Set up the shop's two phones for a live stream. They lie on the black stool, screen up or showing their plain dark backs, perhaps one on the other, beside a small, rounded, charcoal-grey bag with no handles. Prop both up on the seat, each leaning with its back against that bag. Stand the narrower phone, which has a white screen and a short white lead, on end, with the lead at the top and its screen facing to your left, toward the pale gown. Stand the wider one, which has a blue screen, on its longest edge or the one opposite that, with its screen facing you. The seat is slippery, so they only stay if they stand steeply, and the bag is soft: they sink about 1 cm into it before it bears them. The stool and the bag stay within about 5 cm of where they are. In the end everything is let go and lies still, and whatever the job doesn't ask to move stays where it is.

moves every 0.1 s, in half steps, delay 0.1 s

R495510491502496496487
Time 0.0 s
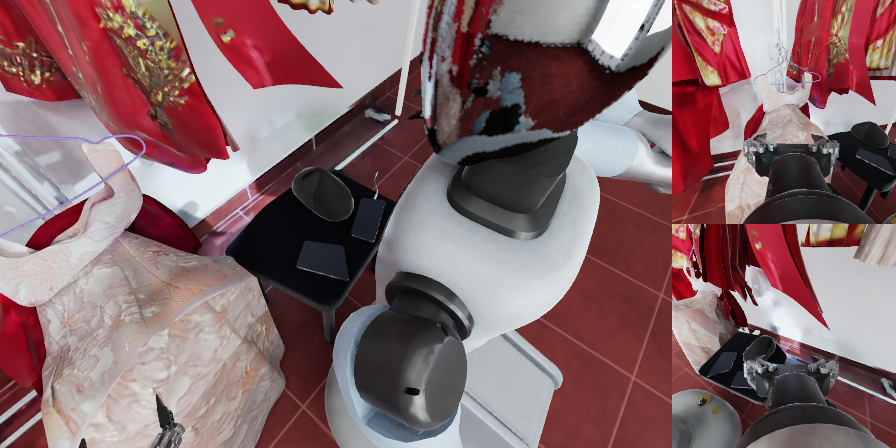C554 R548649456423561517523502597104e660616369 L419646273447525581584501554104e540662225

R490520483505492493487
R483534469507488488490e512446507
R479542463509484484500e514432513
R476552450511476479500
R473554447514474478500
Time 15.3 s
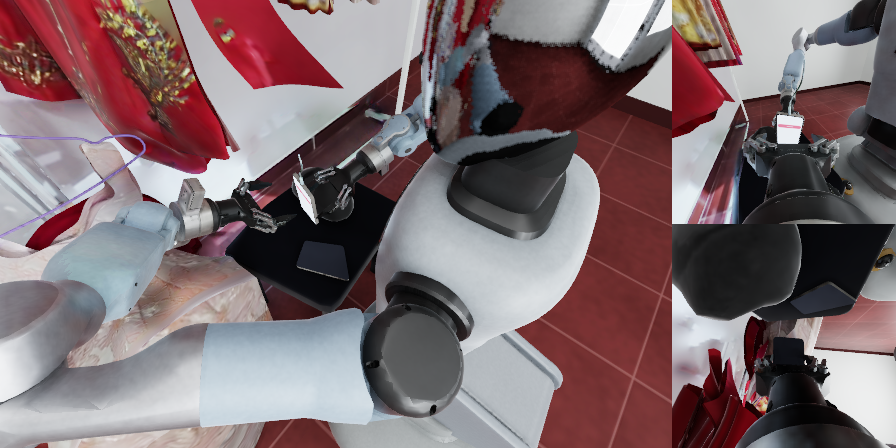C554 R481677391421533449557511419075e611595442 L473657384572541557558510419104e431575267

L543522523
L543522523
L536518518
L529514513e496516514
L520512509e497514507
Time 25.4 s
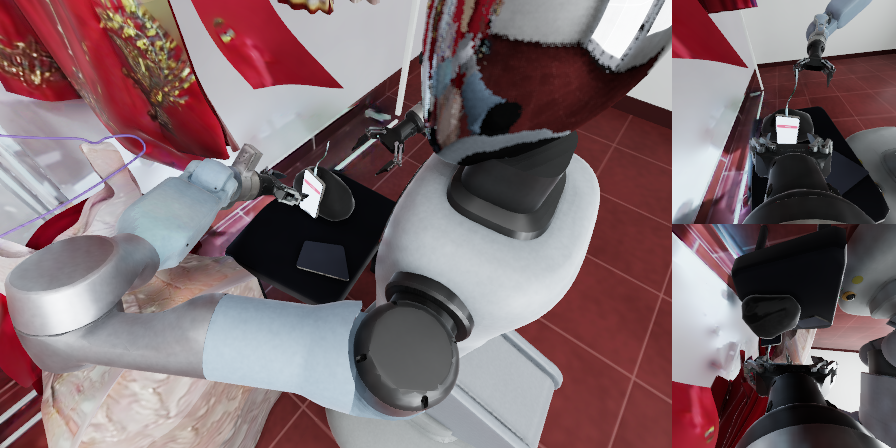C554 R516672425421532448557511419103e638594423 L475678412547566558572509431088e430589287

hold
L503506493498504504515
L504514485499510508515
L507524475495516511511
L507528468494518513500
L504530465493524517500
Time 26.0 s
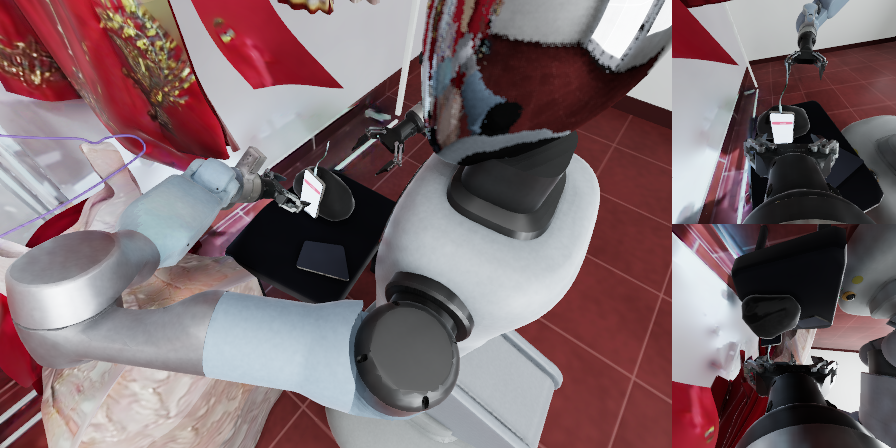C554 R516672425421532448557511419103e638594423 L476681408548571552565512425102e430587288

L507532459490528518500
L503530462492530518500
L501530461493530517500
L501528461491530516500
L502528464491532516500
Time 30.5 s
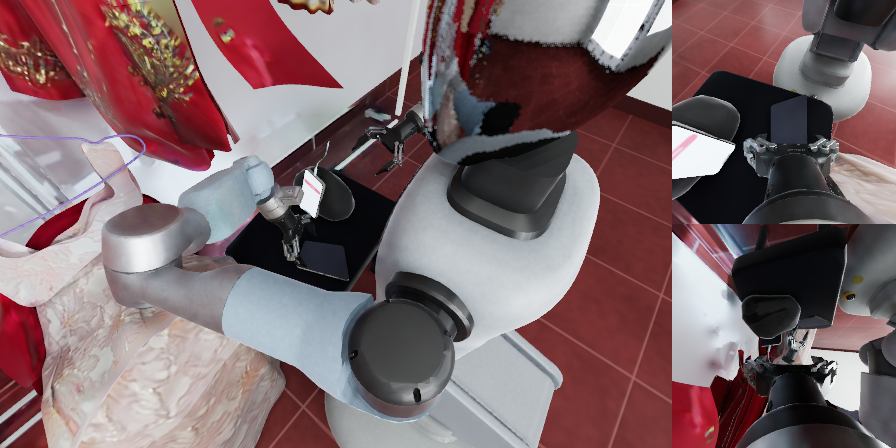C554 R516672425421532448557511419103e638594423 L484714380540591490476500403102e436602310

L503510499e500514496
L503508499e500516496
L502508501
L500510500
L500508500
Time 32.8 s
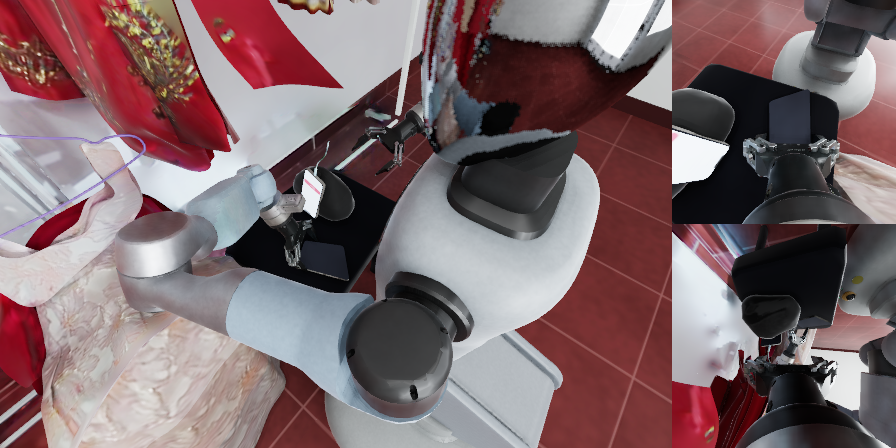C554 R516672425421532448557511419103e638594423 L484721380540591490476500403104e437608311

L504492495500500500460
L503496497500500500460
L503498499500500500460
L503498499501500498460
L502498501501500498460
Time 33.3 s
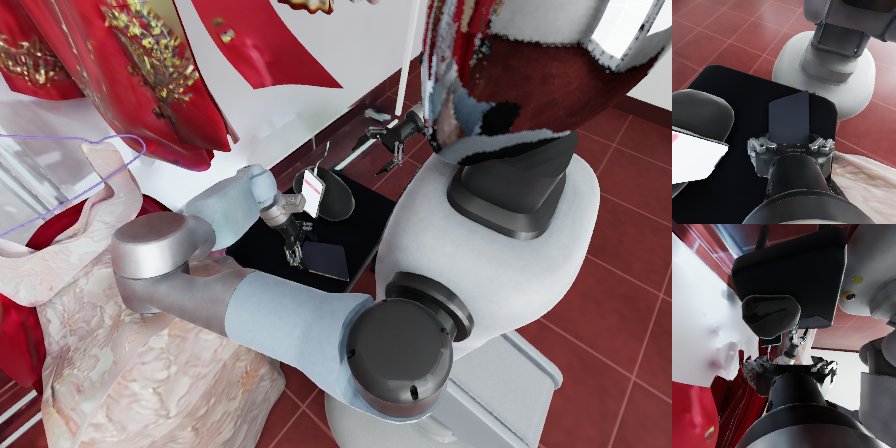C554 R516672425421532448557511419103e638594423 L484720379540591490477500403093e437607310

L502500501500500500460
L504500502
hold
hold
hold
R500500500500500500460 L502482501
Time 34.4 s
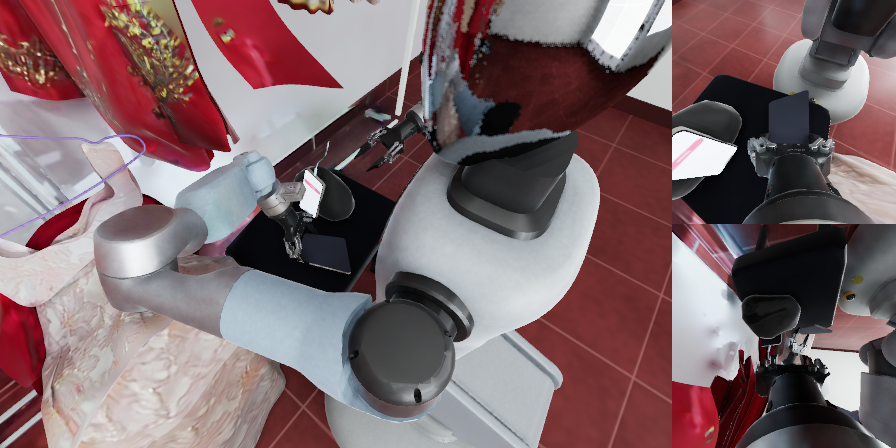C554 R516672425421532448557511419052e638594423 L485710379540591490477500403093e435601308

R501490494506498501500e517516481 L507418503499468487490
R502478490511498500500e529520469 L513430506499466487490
R500458480515494504500 L515444504496466483490
R499446476522492505500 L515448504496468483490
R500434474529490504500 L513456506496466483490
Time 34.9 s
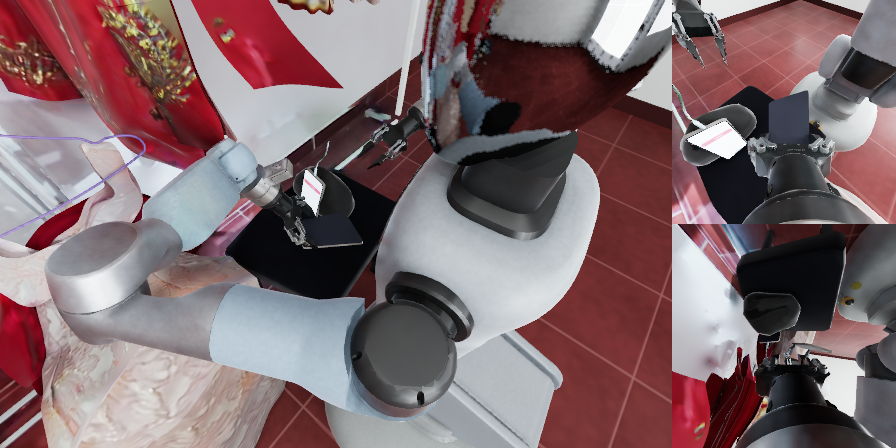C554 R517668423422537450559519422043e644597417 L489689380554584503509498400093e431596295

R503426468534488506500 L516458503495468481490
R501424468534486506500 L516462503493470480490
R503428467533484503500 L515464504493470480490
R504430471535484504500 L515466504492470479490
R505432474535484504500 L516466503490470478490
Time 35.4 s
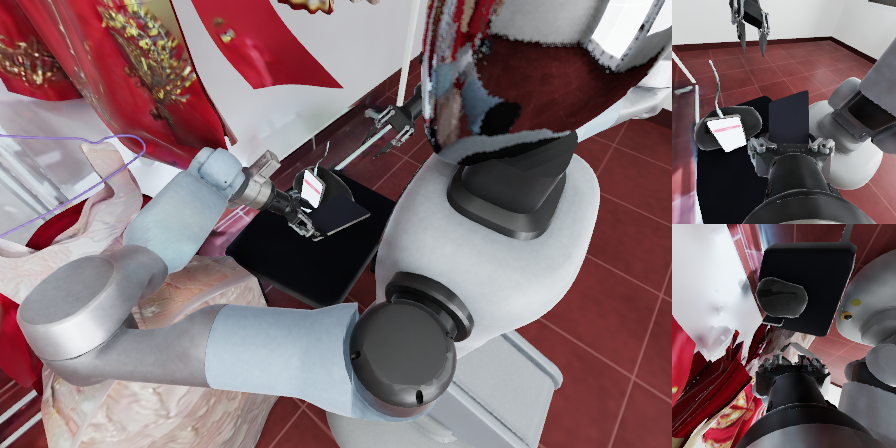C554 R519652416426550454567541438043e652601405 L493679381566574516537487408093e430598284

R505436474534482502500 L518466503491470476490
R505438474534482502500 L518468503491472476490
R504442476534482502500 L517468501491474476490e500500470
R504444476534480502500 L518466503489474474490e499492471
R501448477532480501500 L515470500487476475490
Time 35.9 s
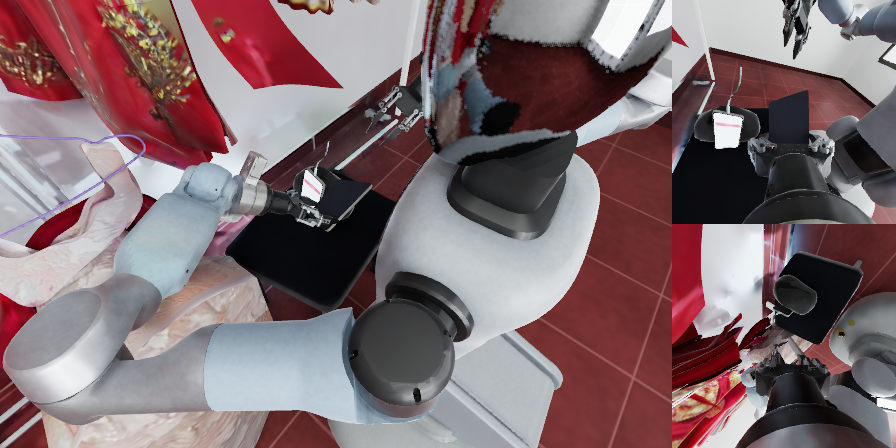C554 R521638411432561460573555461043e653604401 L498671383574561527554471421093e429601276

R501452477533480499500e491480522 L515468500487476475490
R501456477531478498500e488472528 L519462502488476473490
R500464474529476497500 L521458502488478473490e500478480
R496474479527478498500 L519460502489482476490e498464490
R494480482524482499500 L513466499491486481490
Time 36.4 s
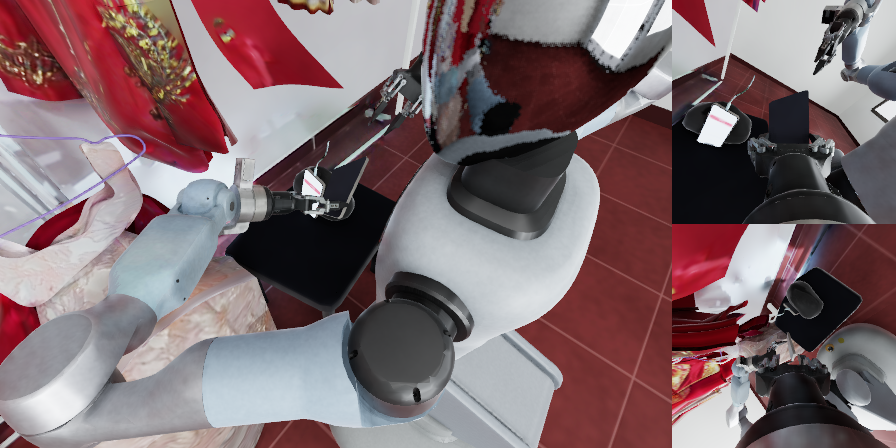C554 R522626405441574467579561494043e650601409 L503660384580544539559445441093e429601269

R493490486518486499500e486478522 L511470500492490483490
R492496488514488497500e490474518 L512472498493492486490e500476496
R492508488508492497500 L508476501498494490490e499466502
R488512488 L503486497497496497490
R492508492 L501494498
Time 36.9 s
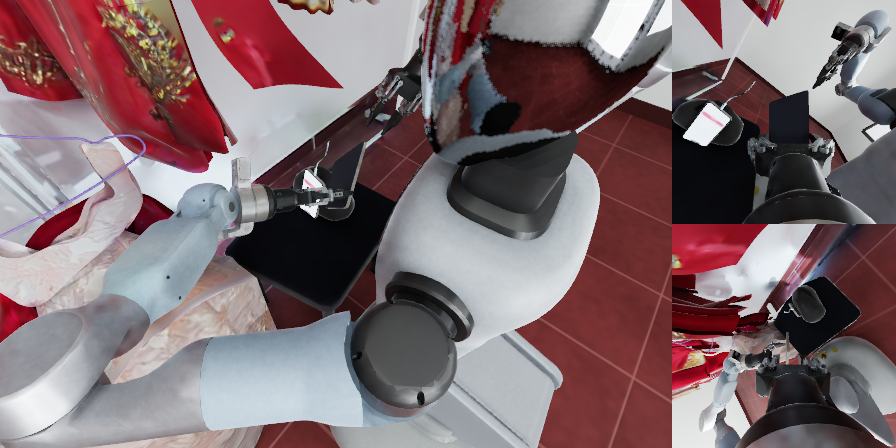C554 R521625403445578471580560510043e646598414 L505653384582537544556435449093e429595267

R498504495e504494495 L501496498
R500502496e505494493
hold
hold
hold
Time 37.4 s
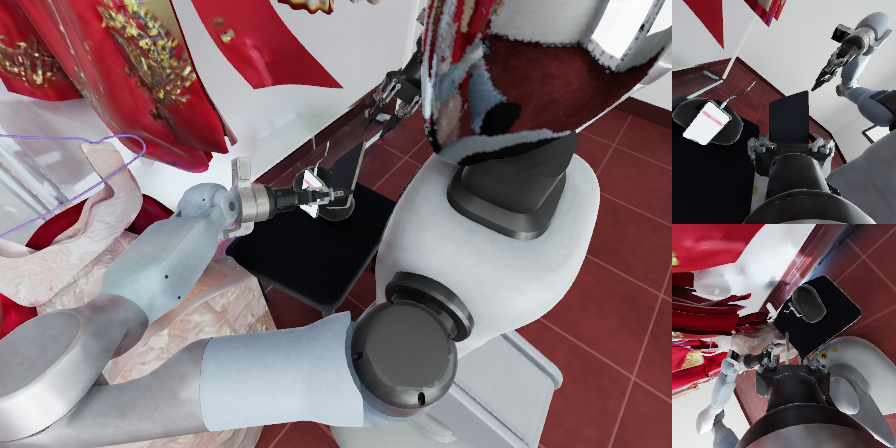C554 R520626402445578471580560510043e646597414 L506652384582537544557434450093e429594267

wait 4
R494510498
R489518495
R483532488497500501500
R478540486e499482502
R478544484
R478544484
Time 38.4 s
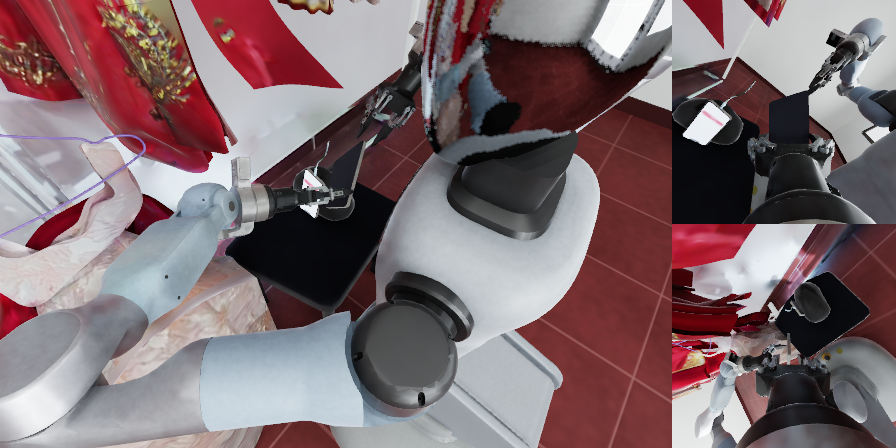C554 R515632400443577471578561510043e646595415 L505652384582537544557434450093e429594267

R481538483
R485530485
R489522491
R492516492
R497510497
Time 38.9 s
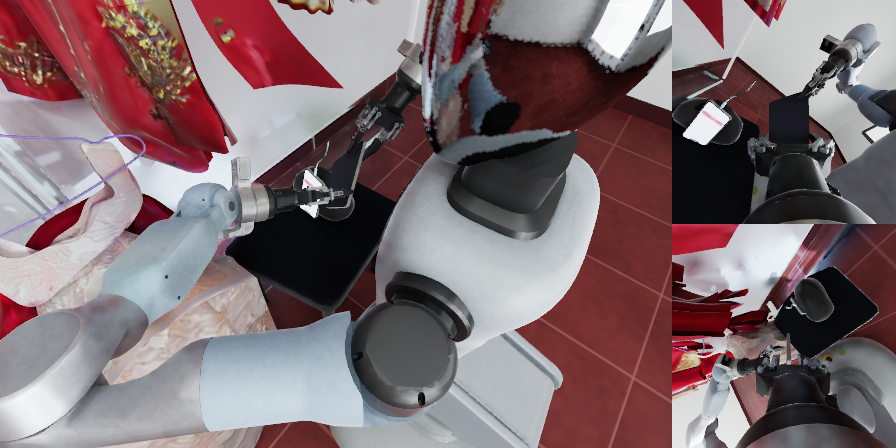C554 R511639397444577470579561510043e643593418 L506652384582537544557434450093e429594267

R499506497
R500504500500500500460
R500502500500500500460
R502502501498500499471
R502502501498500499490
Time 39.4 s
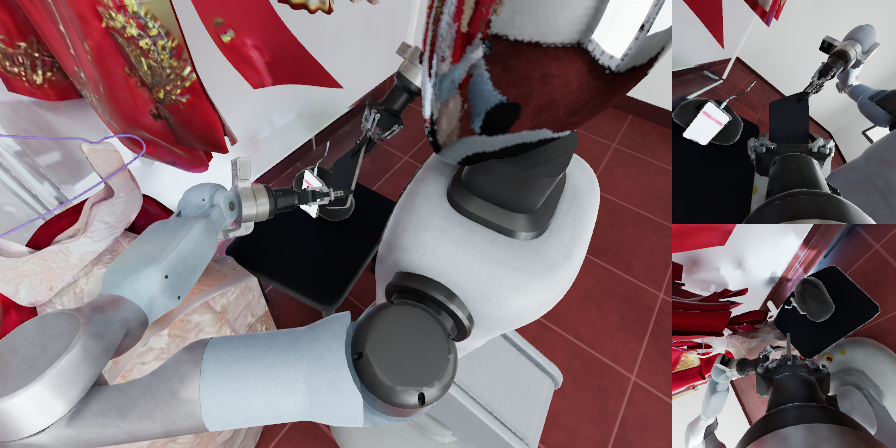C554 R510639397444577470579561510009e643593418 L506652384582537544557434450093e429594267

R500502500500500500493
R500502500500500500493
R500502500500500500493
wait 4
L499498502501500498514
L499498502501500498511
L500498500500500500509
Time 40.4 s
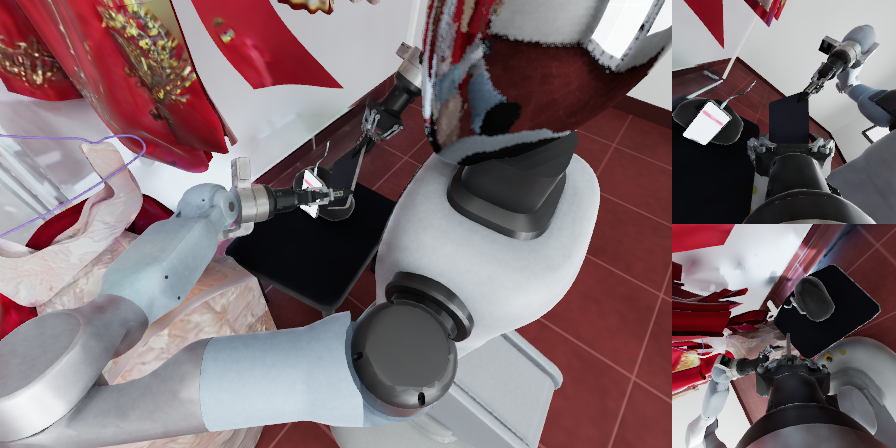C554 R510640397444577470579561510009e643593418 L506652384582536544556434450096e429594267

hold
L500504500
L500504500
hold
L488498493
L475492487
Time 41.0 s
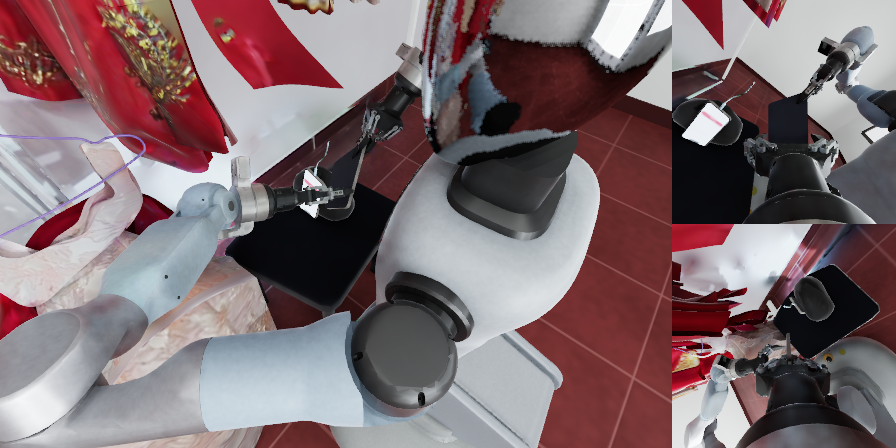C554 R510640397444577470579561510009e643593418 L505652384582536544556434450102e430594266

R502510505496504498493 L456484477
R504520511492506494493 L444480469e506456472
R506536518484512491493 L431476457e510446461
R506544522481514490493 L423474445
R509552524476518485493 L419474439
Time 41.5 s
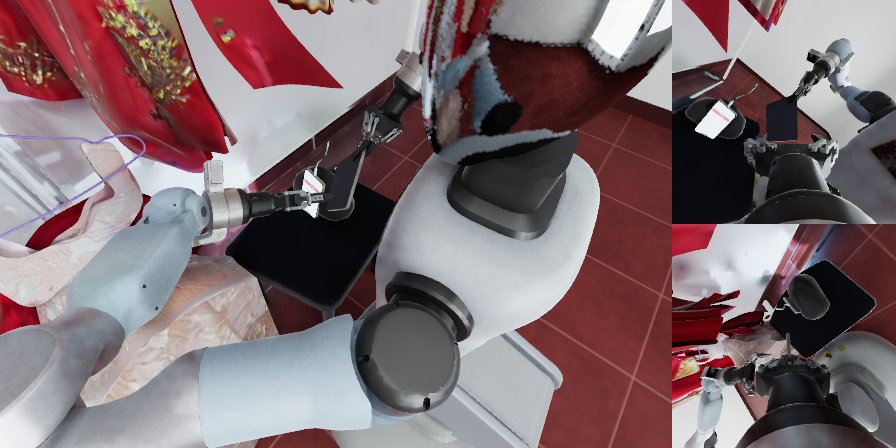C554 R511645399446577467582558501009e643592418 L494646375583536543555434449102e431587259

R511554526472522484493 L423474436
R511554526473522482493 L435478444e517468460
R511554526473522482493 L442482453e514466471
R511552524473522482493 L453486462
R513552525474522480493e484512517 L460490472
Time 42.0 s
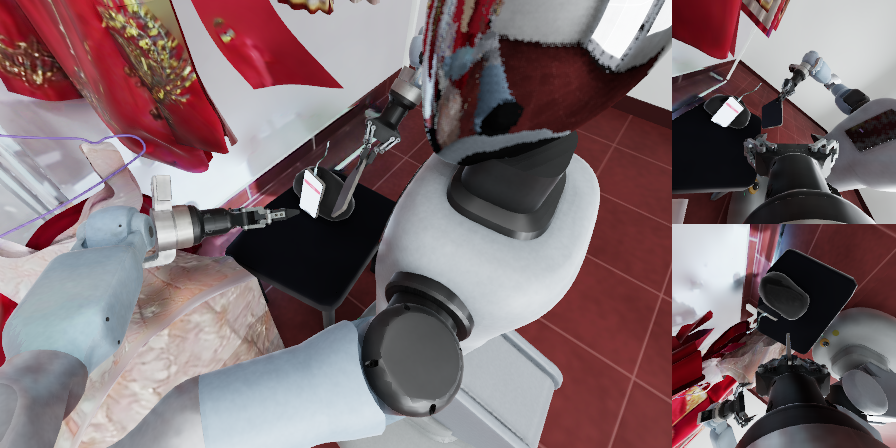C554 R514658404450576458587542473009e640590421 L478640360582536544556434450102e435580247

R511550524475520478493e480516522 L474494480
R508546523474520480493 L480496485e504480500
R509546525476520479493 L489498491e501476507
R511550524475520476493 L494500498
R509550524475520476493
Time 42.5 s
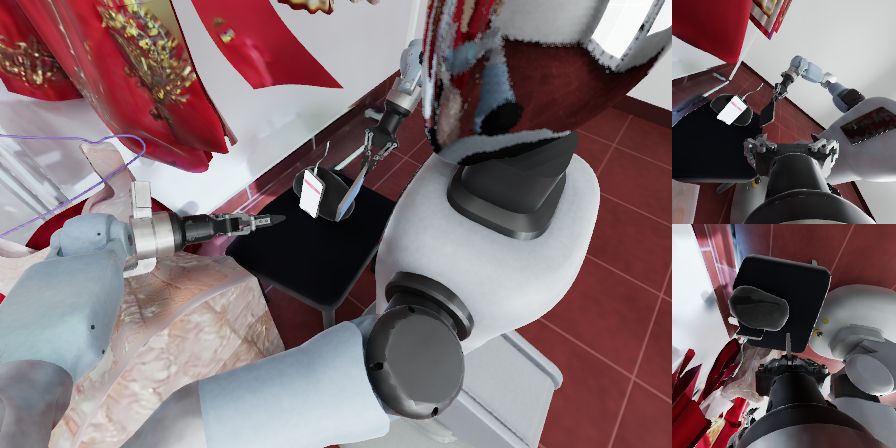C554 R517670409456574449585516449009e635592426 L473638356582537544556434450102e437577244

R511552524478520475493
R511554526478520475493
R509556525478520475493 Le500480511
R507554525482518477493 Le501478513
R504550521483514480493
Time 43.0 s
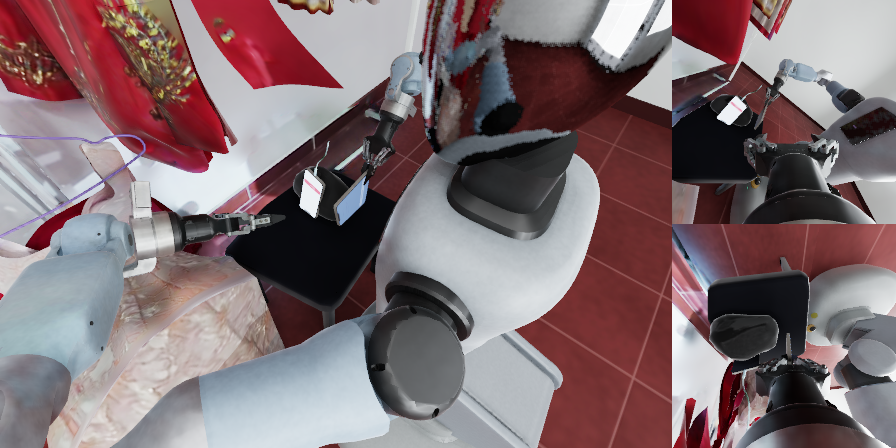C554 R518683415462571442574486434009e627593433 L473638356582536544556434450102e437575245

R500548520489506489493
R500548520
R498536514
R496526509 Le502482512
R496512505e486492507 Le500484511
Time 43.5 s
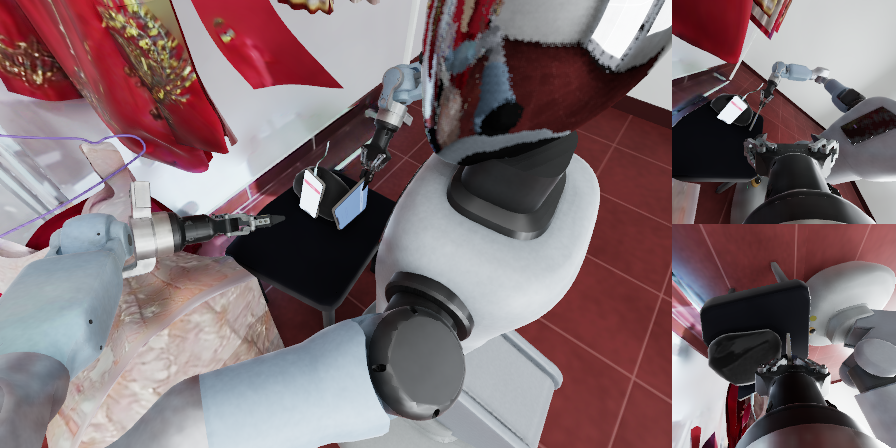C554 R518693419464570439570478433009e619595438 L472638356582536544556434450102e437574246

R500504500e492490503
hold
R496498500
hold
hold
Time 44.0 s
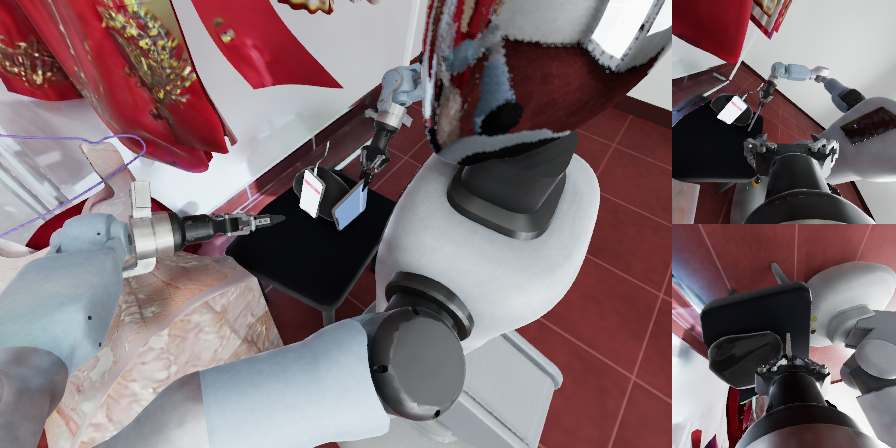C554 R518694420464570439570477432009e618594439 L472638356582537544556434450102e437572247

hold
hold
hold
R497500503
R495502507
R494504508
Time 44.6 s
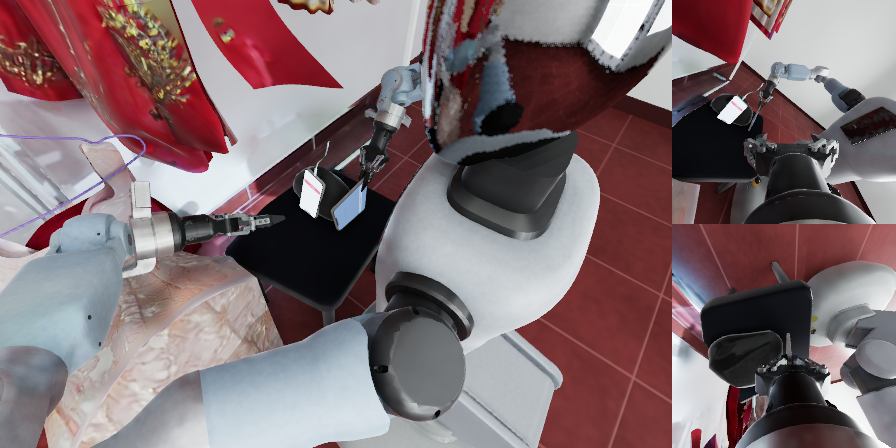C554 R517694420464570439570477433009e617594439 L472638356582537544556434450102e437572247

R498504506
R498504504
R498506506
R498506506
R500506504
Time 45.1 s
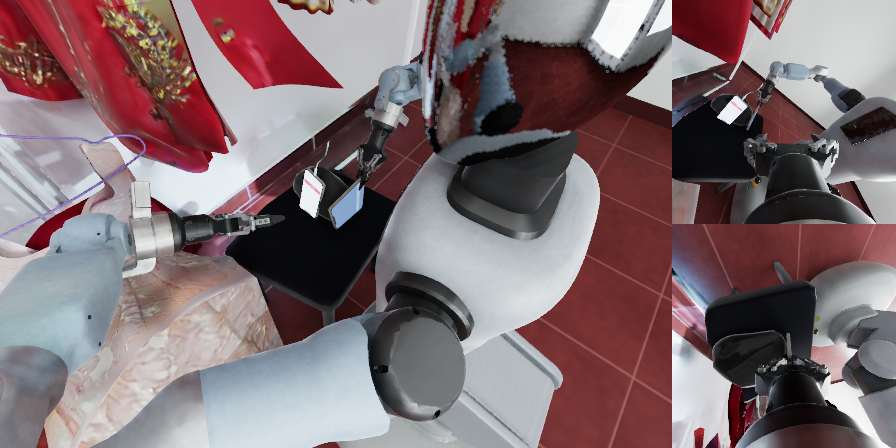C554 R516695421464570439570478433009e615594440 L472638356582537544556434450102e437572247

R498508504
R498508504
R500510504
R501508503501498498493
R502510501
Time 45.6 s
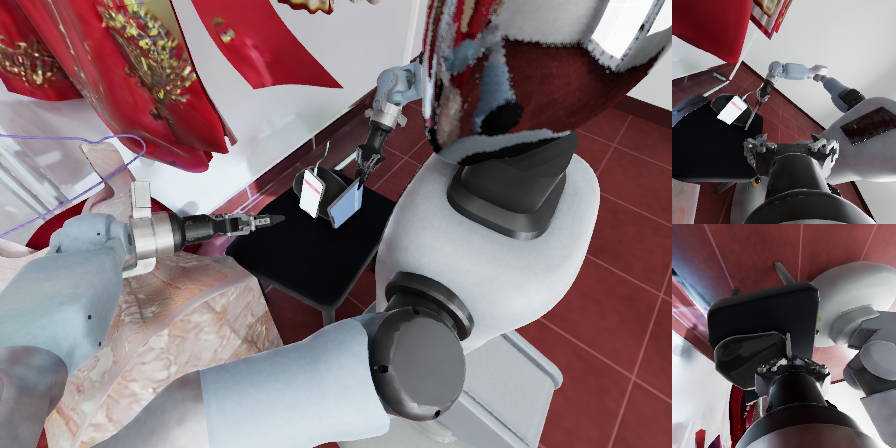C554 R515696422464570439571478433009e614594441 L472638356582537544556434450102e437572247

R502510501
R504512502
R502510501
R502508501
R502508501
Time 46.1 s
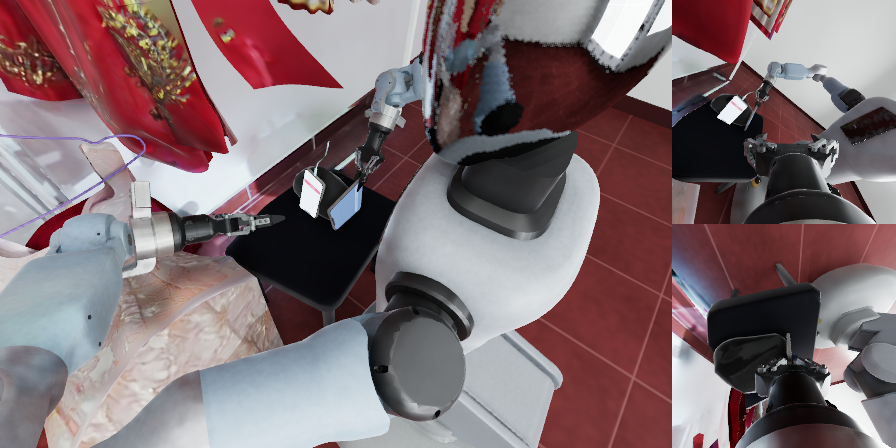C554 R515698423465571439571478433009e612595442 L472638356582537544556434450102e437572247

R503508499e492492503
R503508499e492492503
R502506501
R499506502
R500508500
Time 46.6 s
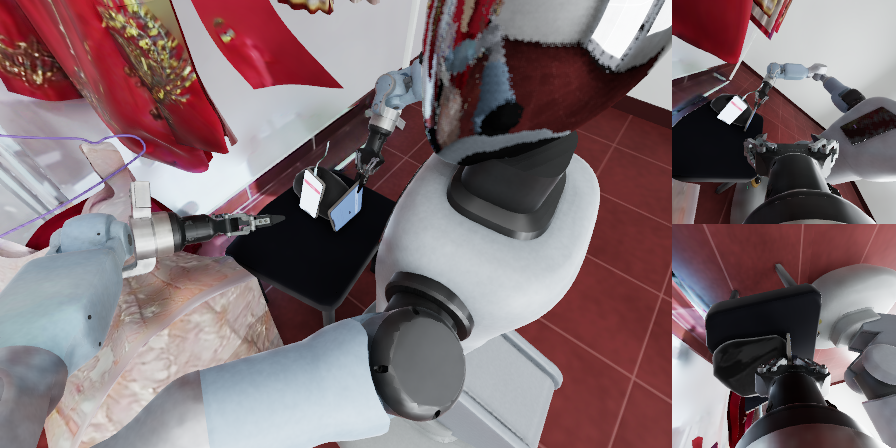C554 R515700423465571439571478433009e611594442 L472638356582537544556434450102e437572247

R502508501
R504508500
R503508499
R503510499
R500500500
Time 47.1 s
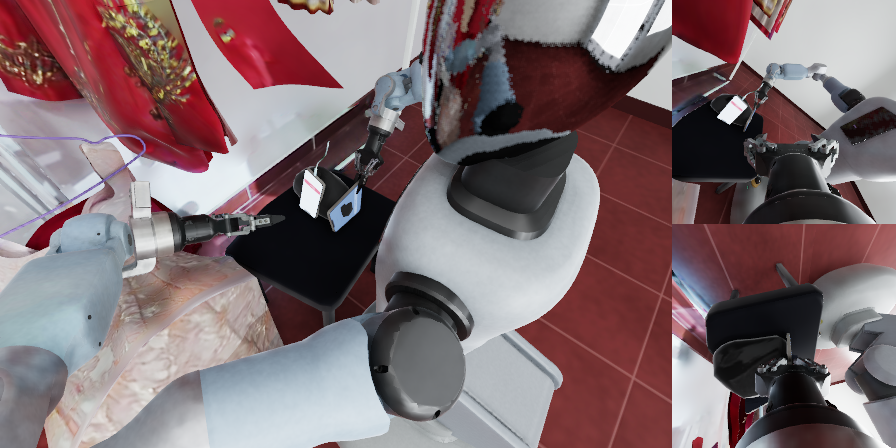C554 R514701423464571439571478433009e610594443 L472638356582537544556434450102e437572247

R500500500500500500493
hold
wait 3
R505500498500500500515
R507500494500500500515
R506500496500500500512
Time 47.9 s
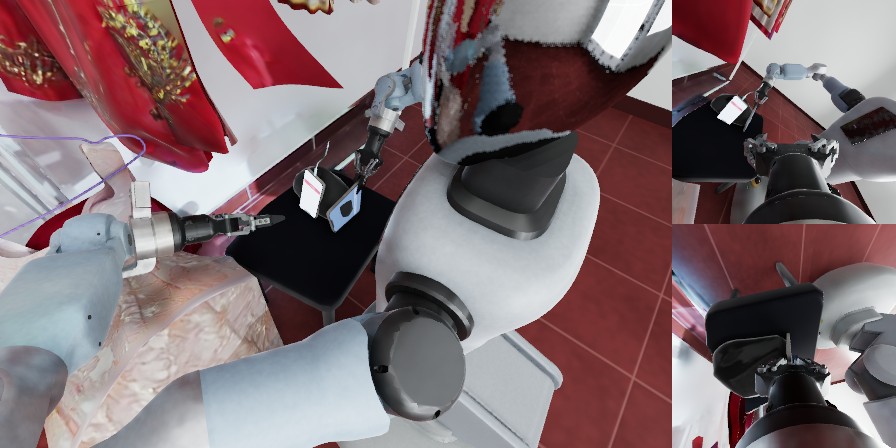C554 R514701422464570438571478433010e610594443 L472638356582537544556434450102e437572247

hold
R504494506
R509488510
R510480517
R509474524
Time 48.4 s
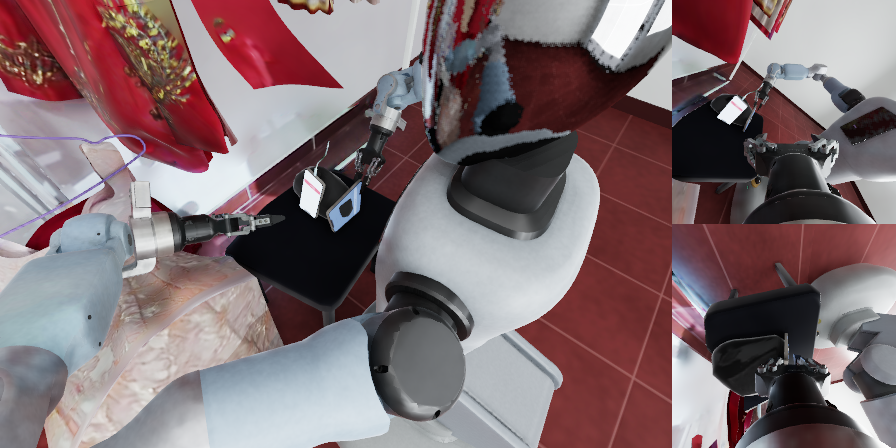C554 R516700422464570438571478434022e611594442 L472638356582537544556434450102e437572247

R513464532
R517458538
R518454540
R516454539
R515456537
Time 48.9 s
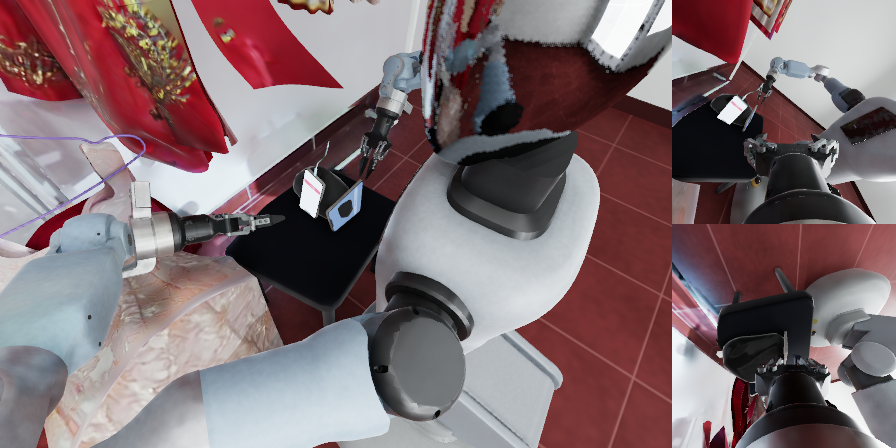C554 R520689430465570438572477434022e617593439 L472638356582537544556434450102e437572247

R514460534
R508478521
R502494510
hold
hold
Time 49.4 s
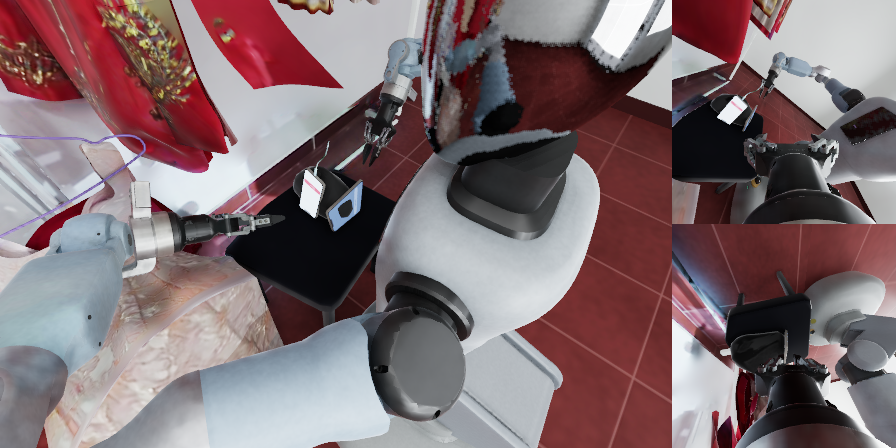C554 R522683435464570438571478433022e619593438 L472638356582537544556434450102e437572247

hold
hold
hold
hold
hold
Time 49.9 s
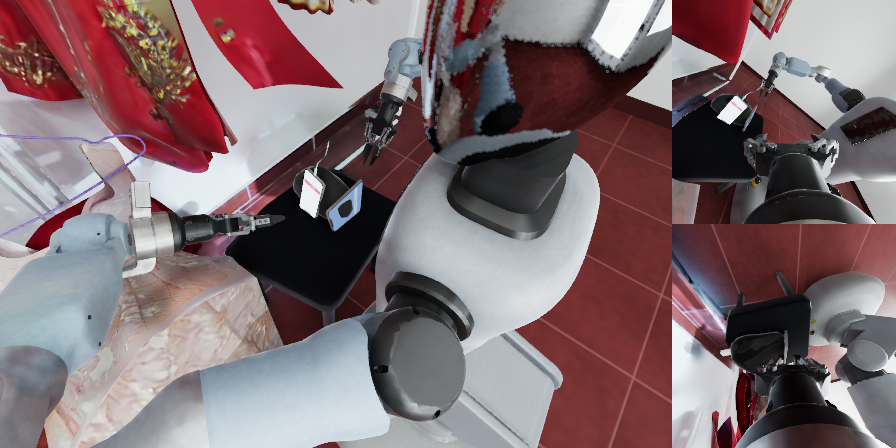C554 R523683435464570438571478433022e619593438 L472638356582537544556434450102e437572247

hold
hold
hold
hold
hold
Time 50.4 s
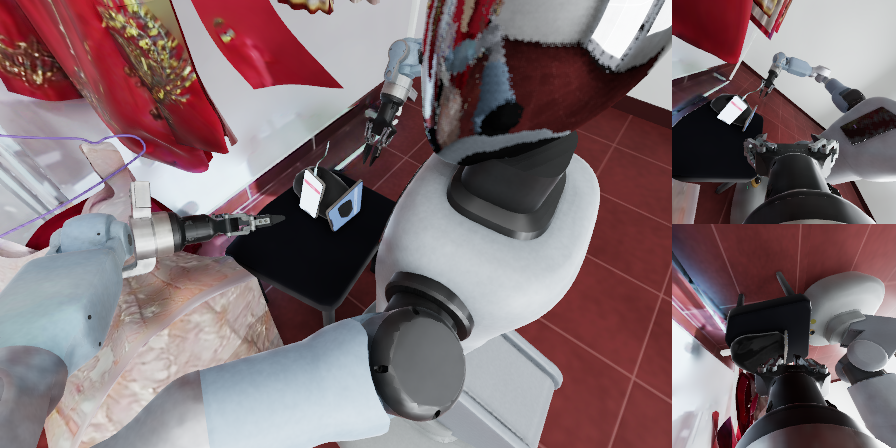C554 R523683435464570438571478433022e619593438 L472638356582537544556434450102e437572247

done
